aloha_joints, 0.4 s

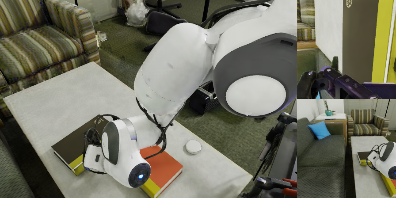R joints 21 93 -4 -59 -134 143 67, 721 164 73, 85 -18 -49, -50 4 -87, 89. Camera 236 446 756, 45 -60 -66, -80 -60 0
[0.369, 1.623, -0.072, -1.036, -2.336, 2.496, 1.161, 1.00]

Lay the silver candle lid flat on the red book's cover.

[0.378, 1.304, -0.061, -1.532, -2.250, 2.464, 1.315, 0.99]
